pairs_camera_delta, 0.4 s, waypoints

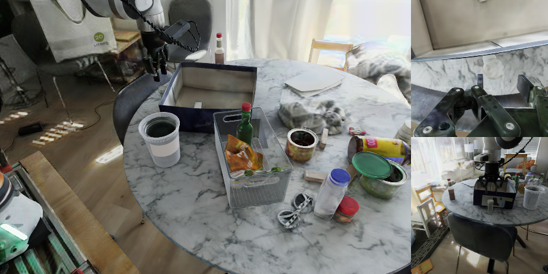R -165 -226 895, 5 74 67, -35 65 -68, 53. Camera 569, -6 -73 -68

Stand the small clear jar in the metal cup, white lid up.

position x=+3 y=+38 z=+38 grip=-1
